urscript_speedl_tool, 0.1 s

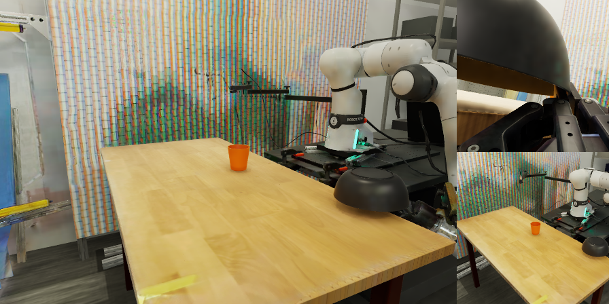R 392 294 770, -83 -46 32, 45 -19 87, 6. Camera 319, 0 24 97, 100 0 0

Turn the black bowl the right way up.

speedl(in_tool([0.011, 0.001, 0.030, 0.01, -0.09, 0.13]), a=5)
rq_move(254)
